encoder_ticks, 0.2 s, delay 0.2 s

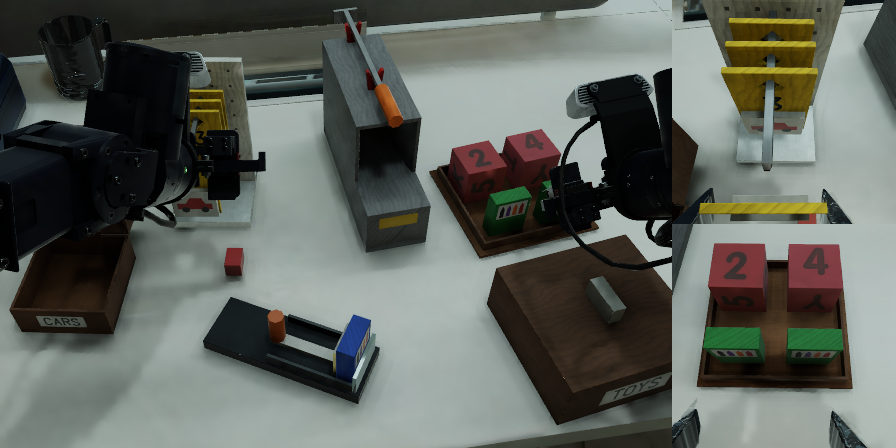R joints 3 85 58 -16 -5 -4, 417 -261 121, 69 12 -71, 17 -99 -1, 59. L joints -25 103 80 -16 -12 -9, 478 128 150, 75 -12 -65, -14 -99 1, 50. Camera -37 54 602, 67 -10 -73, -14 -99 0
2078,3018,2706,1872,1997,2004,59,1762,3219,2953,1864,1906,1942,50

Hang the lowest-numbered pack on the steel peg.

2078,3018,2706,1872,1997,2004,60,1767,3247,2996,1849,1911,1953,7
